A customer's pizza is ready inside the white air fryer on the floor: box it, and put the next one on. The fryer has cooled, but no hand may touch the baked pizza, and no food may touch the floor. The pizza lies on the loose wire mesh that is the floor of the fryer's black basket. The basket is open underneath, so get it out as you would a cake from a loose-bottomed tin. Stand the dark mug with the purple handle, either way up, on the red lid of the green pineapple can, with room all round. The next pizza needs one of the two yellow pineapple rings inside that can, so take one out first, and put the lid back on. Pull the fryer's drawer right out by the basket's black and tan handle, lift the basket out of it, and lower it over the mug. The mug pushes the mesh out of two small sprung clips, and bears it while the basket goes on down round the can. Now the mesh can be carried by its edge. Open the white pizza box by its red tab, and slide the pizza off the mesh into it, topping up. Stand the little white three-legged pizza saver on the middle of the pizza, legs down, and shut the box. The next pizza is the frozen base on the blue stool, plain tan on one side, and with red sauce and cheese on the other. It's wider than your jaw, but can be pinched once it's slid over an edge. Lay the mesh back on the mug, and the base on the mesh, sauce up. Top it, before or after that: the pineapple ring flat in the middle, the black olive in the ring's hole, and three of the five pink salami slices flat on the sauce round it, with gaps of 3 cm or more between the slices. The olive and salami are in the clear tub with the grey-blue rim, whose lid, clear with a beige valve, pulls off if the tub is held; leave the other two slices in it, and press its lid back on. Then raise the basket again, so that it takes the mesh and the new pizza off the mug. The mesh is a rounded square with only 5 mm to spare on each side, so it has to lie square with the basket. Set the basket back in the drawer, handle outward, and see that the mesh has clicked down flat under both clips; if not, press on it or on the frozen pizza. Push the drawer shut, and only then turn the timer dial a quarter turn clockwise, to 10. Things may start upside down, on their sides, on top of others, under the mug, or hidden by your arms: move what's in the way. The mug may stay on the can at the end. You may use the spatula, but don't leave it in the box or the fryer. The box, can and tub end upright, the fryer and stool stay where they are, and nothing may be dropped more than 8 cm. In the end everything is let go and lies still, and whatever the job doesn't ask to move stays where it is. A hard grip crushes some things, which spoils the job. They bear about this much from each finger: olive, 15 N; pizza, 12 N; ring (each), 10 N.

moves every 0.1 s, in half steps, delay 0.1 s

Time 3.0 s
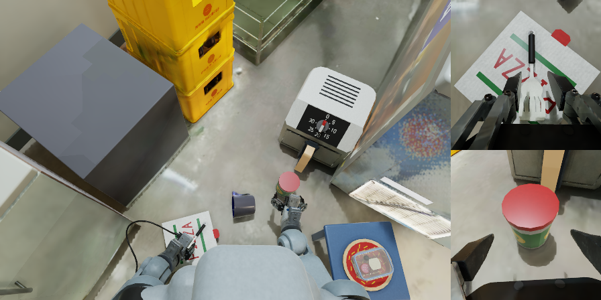C568 R562831337514566574599498484102e584753201 L460836286529586542584498445035e397725186

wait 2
R503516518 L506526513505500496500
R506534536 L513552525512502490500
R506528527 L506548513507500494500
R505532526 L502548508503500497500
R504540536 L512552521509500495500
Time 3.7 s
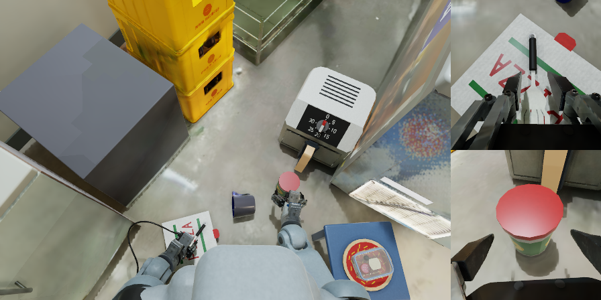C568 R563836342514566574599498484102e584755207 L462843290534582547583498444035e399729188

R505538540e502514551 L509550518505500496500
R507532531e506510544 L507538510
R507528525 L502518508
R504526522 L502508501
R499516513500500500491 L501504498500500500491
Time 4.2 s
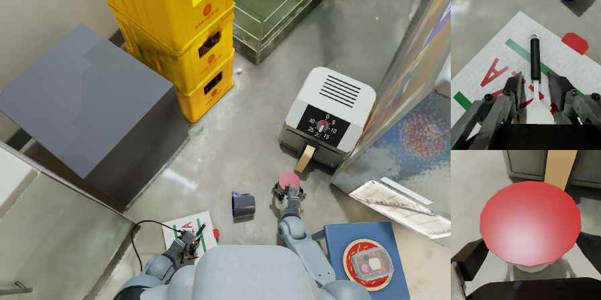C568 R565843351514566574599498484102e583758216 L464850294535579550583498444035e403735191

R499506502500500500491 L502502499500500500491
R498502499500500500482 L502502499500500500482
R498502499500500500482 L501502498500500500482
R498502499498500501482 L500502500500500500484
R499502498498500499482 L500500500500500500488
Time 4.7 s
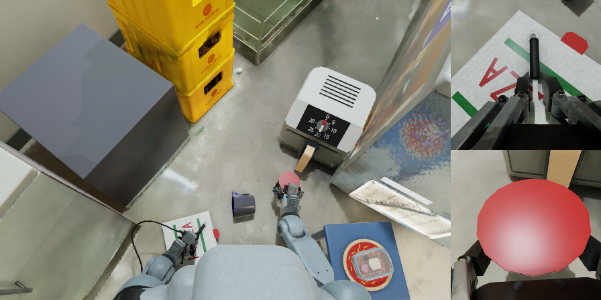C568 R565845352514566574599498483088e583758218 L465851294535579550583498444014e403735191

R499502498499500498491 L500500500500500500490
R501502498500500500491 L500500500500500500494
R501502498500500500491e509498504 L500500500500500500494
R502486499 L500486500500500500494
R500472500 L500470500
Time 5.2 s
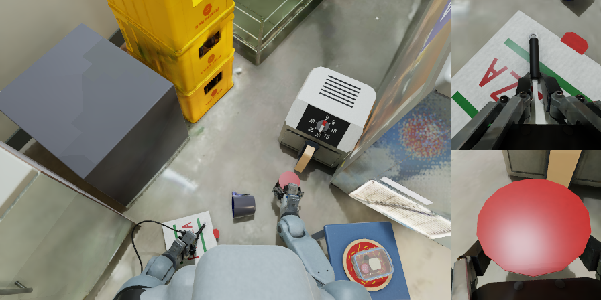C568 R565845351514566574599497483088e583758218 L465850294535579550583498444013e403735191

R499458502 L499460502
R497446513 L497458503
R499454517507500502490 L499474502
R498470515 L499490502
R499482511
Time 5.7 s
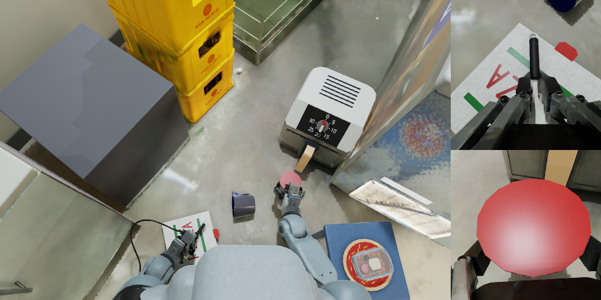C568 R565840350514567573599497484088e585757216 L465843294536579550583498444013e401732189

R497484513
R497482513
R497482513
R497484513
R498490509
R500494506
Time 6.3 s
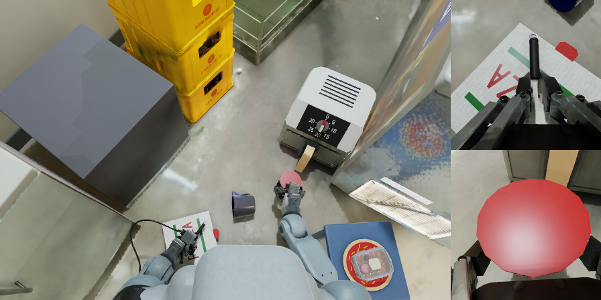C568 R565838351514566573599497484088e585757216 L465843294536579550583498444013e401732189

R501496504
hold
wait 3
R470500513500492500490 L490500524500492500490
R443500525500482500490 L480500545500484500490
R442504523498482501490 L480500547500484500490
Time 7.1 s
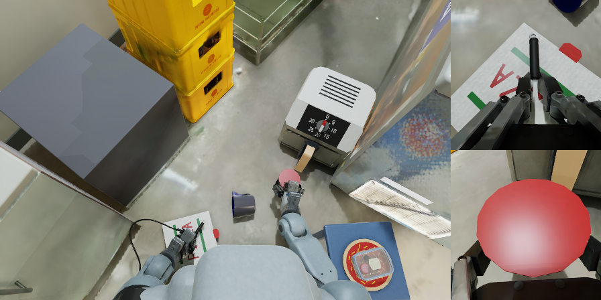C568 R561837353511566575599498487088e586757218 L463843296534579551585498447013e402733190

R446508522498482499490 L480502545500484500490
R442508523499480498490 L477502550500482500490
R446504522500482500490 L480500545502484499490
R448506521498482499490 L480500547502484499490
R440508523498480499490 L477504550500480500490
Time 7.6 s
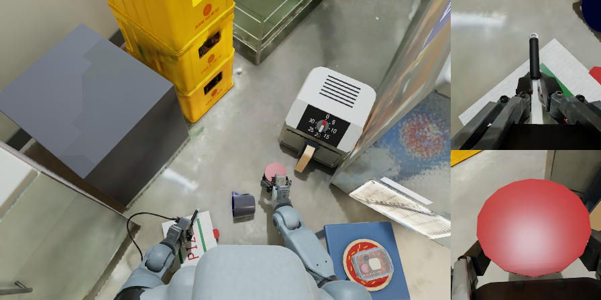C568 R547837360498566575600498504088e586758226 L457843308526579555592498460013e408739192

R444506522500484500490 L480500547500484500490
R444506522499484498490 L481502545500484500490
R438508524498480499490e501500549 L477502550500482500490
R444504522498482501490e502498545 L481502545500484500490e513522525
R448504523499482498490 L478500548502484499490e512520528
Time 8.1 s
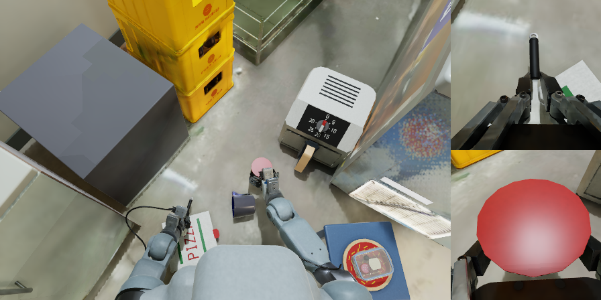C568 R531837367486566574598498521088e585759236 L451844320516579558597498476013e415746196

R444510522499480498490 L481502549500484500490
R443508520498482501490 L483502542500484500490
R444504524498482501490 L482500547502484499490
R441506527499480498490 L476504548500482500490e519524536
R446506523499484498490 L480502545500484500490e508518537
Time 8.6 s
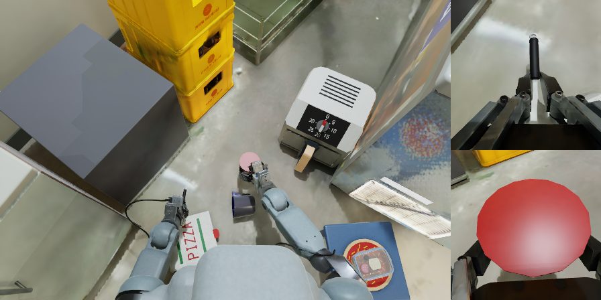C568 R518838373474566570593497537088e583759247 L446844332507579561600498490013e420752202

R444506522500484500490 L484502546500484500490
R440508523498480501490 L484504548499482498490
R446504523498484501490e489488555 L483502544499486498490
R445502526499484498490e485486558 L478504541500486500490e499512542
R441506527501480498490 L480508545500482500490e497512547
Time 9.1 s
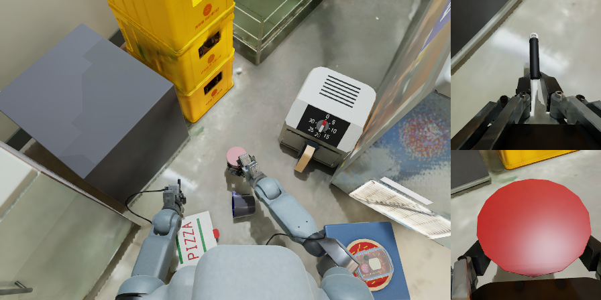C568 R503838380463566565586498551088e579757260 L440844343499580561600498505013e425757211

R444504524500482500490 L487506541501488502490
R449510525500486500490 L492516531502492499490
R451516524499486498490 L494530524499492498490
R465514514498490499490 L496524514500494500490e487500529
R480518510 L498528509e476496525
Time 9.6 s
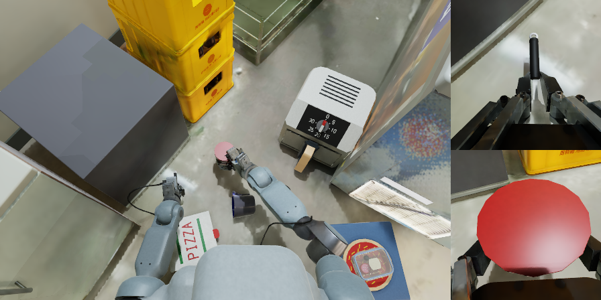C568 R489839386453566559577497564088e571754272 L436848352492579560599498516013e426759220

R488528508e480490526 L501540504
R484524502e482490524 L504538499498500501490
R490516503 L502528501
R499512502 L505524503e490498517
R500512500 L504524501e486498516
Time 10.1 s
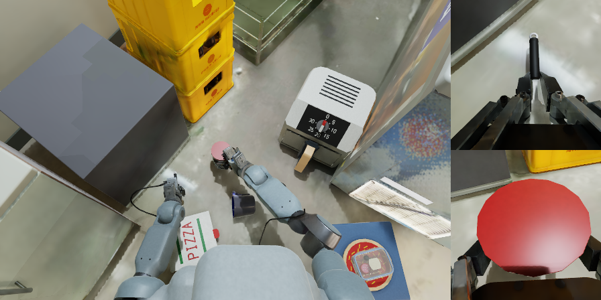C568 R486843387453566559576497564088e567752277 L435855353491579561599498517013e424759224

R498510499 L502520499
R494506500 L504518499
R494504500e502492514 L504510501
R496502499e506490513 L504510501
L507512502
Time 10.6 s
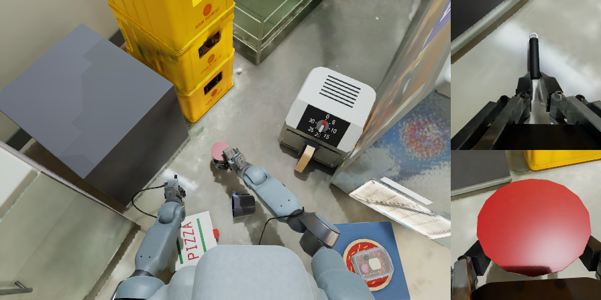C568 R486845387453566558577498564088e566751278 L435859352491579560599499517013e422759226

L506514500e493498512
R500502500500500500515 L507508502e493498510
R498502499500500500515
R501506496498500501512
R507514490
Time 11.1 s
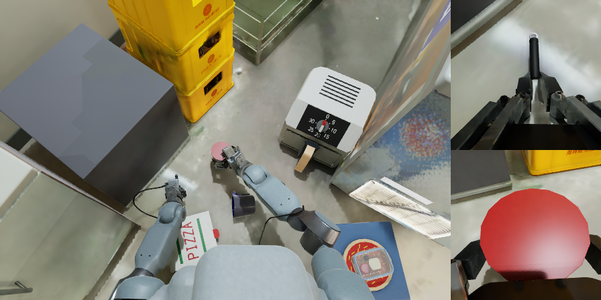C568 R485843389452565559576497564100e567750279 L436861353491579560599498517013e421759228

R508514492
R506510492
R503506495
L502500499500500500518
L502500499499500498518
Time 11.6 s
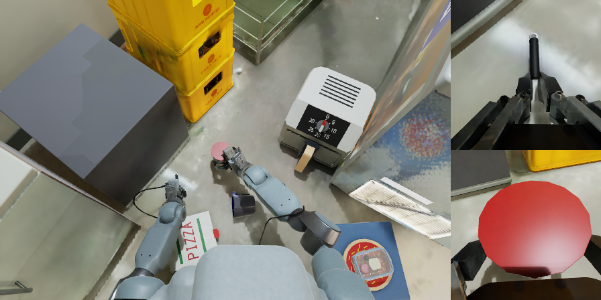C568 R486844388453566559576497564101e567751279 L436861353491579561599498516014e421759228

L500500500499500498515
L500500500500500500505
hold
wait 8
R515480481 L500478500
R531460462 L500454500
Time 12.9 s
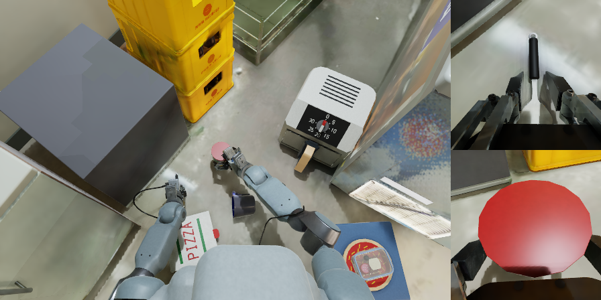C568 R486844387453566558576498564101e569751278 L436860352491579560599498516030e421759228

R537446456 L502440506
R525436457 L504440507
R523438458502496501500 L510450514502498499540
R528444459 L516456520504498499540
R521458471502496499500 L518470518503500497540e485496513
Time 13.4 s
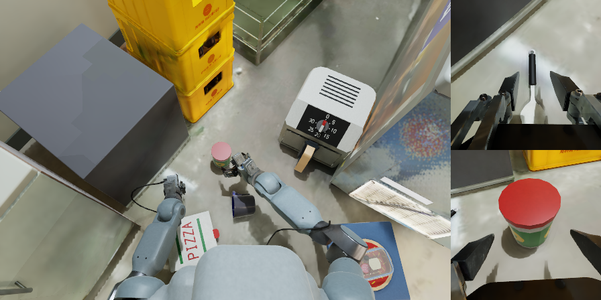C568 R497833375453567558576497565101e587750268 L437848354491579560598499517051e420758225

R524464468502490499500 L516476518503500497540e480494518
R535462463501484498500 L516476520502500501529
R548464457498482494500 L525474522502500499515
R523472473499488498500 L519482515
R522468475501488498500 L515484517504500499500e488496518
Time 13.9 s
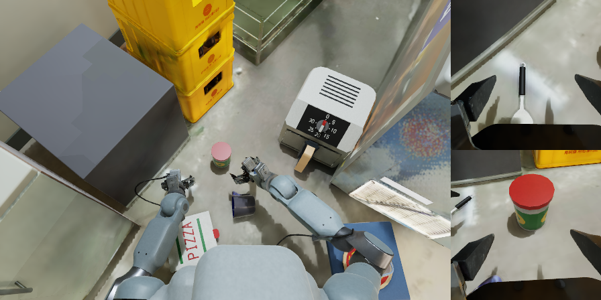C568 R506826366449569552569496573101e603745263 L440842359491578562598497518100e419758229

R531464464501482496500 L518482518e488496522
R550462463503482495500 L521476523502500499500
R528470475501488498500 L517482516
R525470472501486498500 L517482516501498498500
R533464462501482496500 L518480518502498499500e489496522
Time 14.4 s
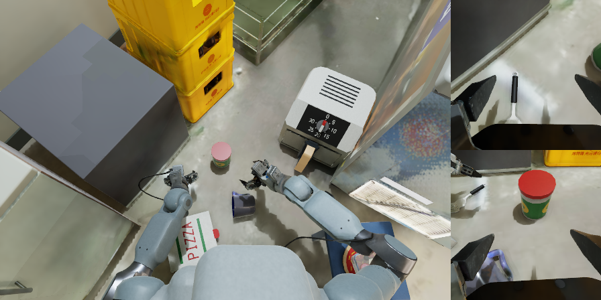C568 R514819357445570545558494581101e614736260 L444838363491577563598496519100e418758232

R550462463500482494500 L522474525504498499500e487494527
R526470476501488498500 L515482517
R526470476501488498500 L516484514
R533466462501482496500 L519482517502500499500
R547462462503480495500 L525476522e494496524
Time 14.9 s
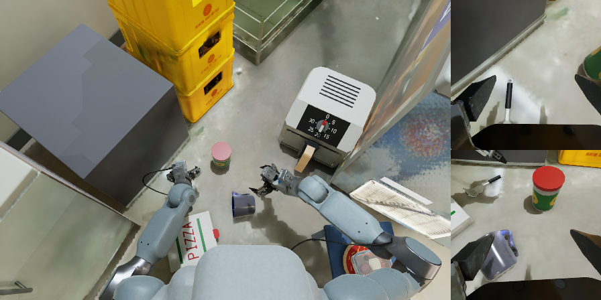C568 R524812348442573536546493588101e624727257 L447833367490576564598496520100e418757237

R526470476501488498500 L518486512501500498500e485492521
R528472475501488496500 L515484515
R535466463501482496500 L519484515
R549462461501482496500 L526482518502500499500
R528474475501488498500 L520488511e491494519
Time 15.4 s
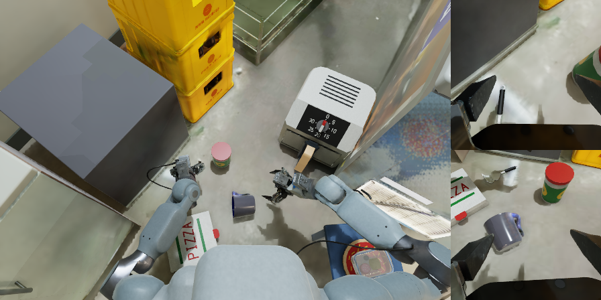C568 R534805338440575527533492594101e632715253 L451829371491576565598494521100e418757242

R528474475501488498500 L519490509e486492523
R535466463501482496500 L519486515
R549464461502482493500 L525486516
R526472476501488498500 L517492510
R528474473501488498500 L517494508e493494519
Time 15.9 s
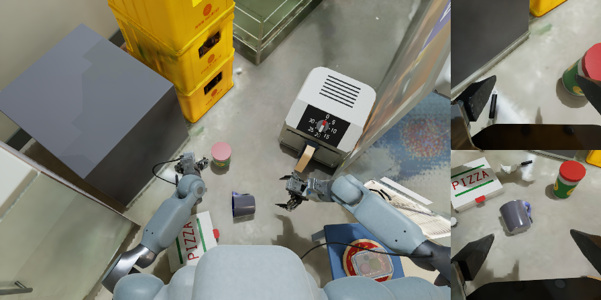C568 R543798329439577519520492598101e638704248 L456825374491575565598494521100e418757247

R538468464501484496500 L521494509e492492523
R549466461500482494500 L525490514502502499500
R529474477501488498500 L517494508
R531476477501490496500 L520496505500502500500
R540472464501486496500 L525496507
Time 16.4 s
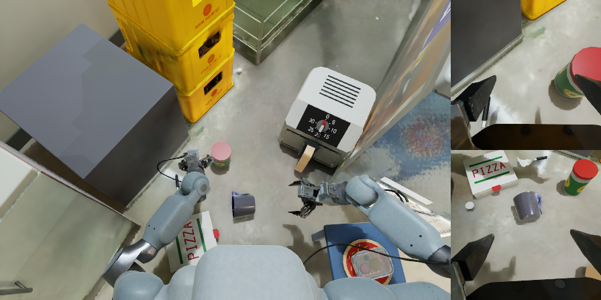C568 R552792320440579511507492599101e641694244 L460824376491575565598494520100e418756251

R550468463503486495500 L529494508498502501500e502494529
R533480476501490496500 L518498505e491490527
R532482474501492496500 L517496508499502502500
R542476465501490496500 L522500504498502501500
R555476458500488494500 L533500505498504499500
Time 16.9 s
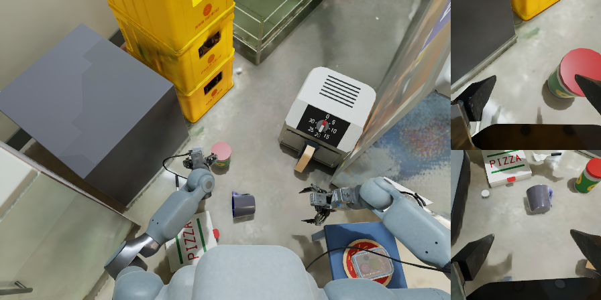C568 R563786311443582505497492600101e643684238 L466822378492576564598494519100e419755256

R530486475501492496500 L519502503
R532488474501494496500 L519502503498502501500e496492524
R543484461500492494500 L525504499497502503500e497490528
R558484455498492492500 L528502504497504503500
R533488470499494496500 L521502502
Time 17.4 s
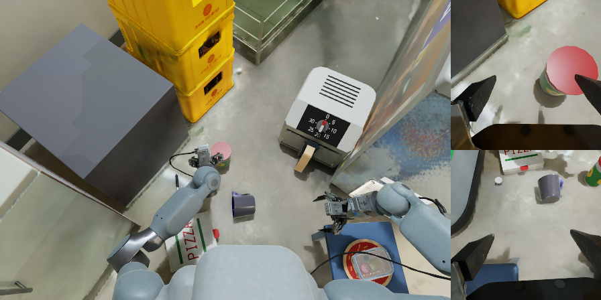C568 R574782302447585500489492599101e644673232 L472823379493577563598495517100e421754261

R536492471501496496500 L521504500498502501500
R545490462501494496500 L527506499496504501500
R558488457500494492500 L534506501496504501500e504490528
R536492473498496494500 L519502501e494486529
R536494471499498496500 L517502501499504502500
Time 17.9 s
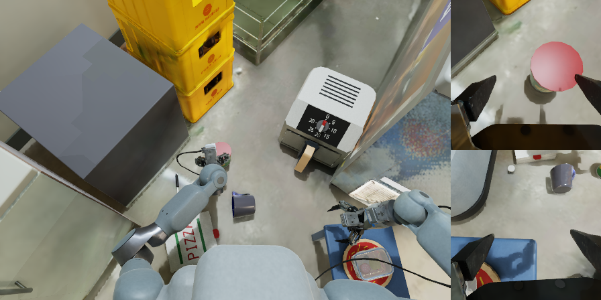C568 R586779293451587498484494598101e642662226 L479823379494579561599495515100e424754265

R548492464501496496500 L521506502
R563492457500498492500 L532506501496504501500
R539496475e488458495 L523504500
R538496473500498494500e487460497 L521502500498502501500e499488527
R548492464500496494500 L525506499497502503500e500486531
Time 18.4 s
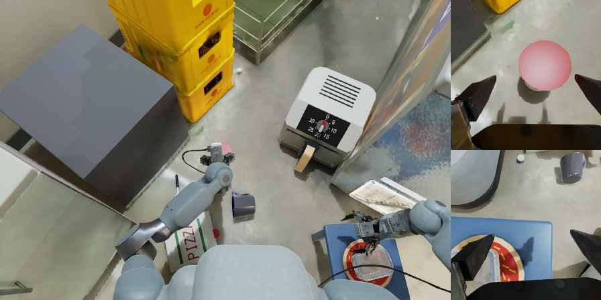C568 R597778285455589496481495598101e639652222 L484824379495580559599496513100e426753269

R559490458500496492500 L526502503497504505500
R540496472 L521504500
R540496472501500496500 L508504500
R550494463501498496500 Le488488516
R559492460500498492500 Le484486517
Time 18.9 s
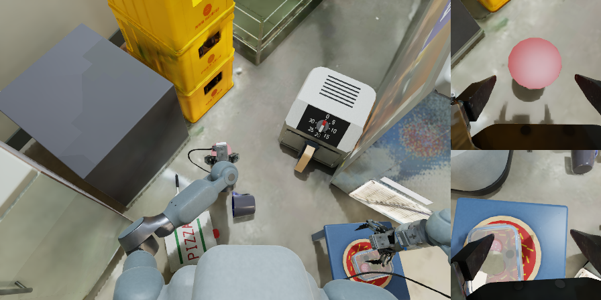C568 R608776276459591495478495598101e636644220 L489825380495581558599498511100e427751273

R540494474 L497498503
R531494479499498496500
R532496481
R531496483501500496500
R525496485 Le487488514
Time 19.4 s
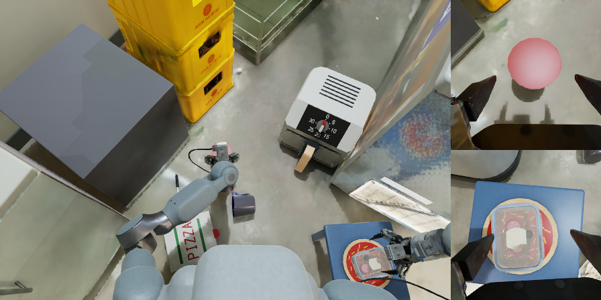C568 R619775269463593494477497597101e633638218 L489825380495581558599499511100e426750275

R518496489501498498500 Le485486515
R516496491 L497498503
R513496494
R513498496e500506484
R513498496501500498500e499508482
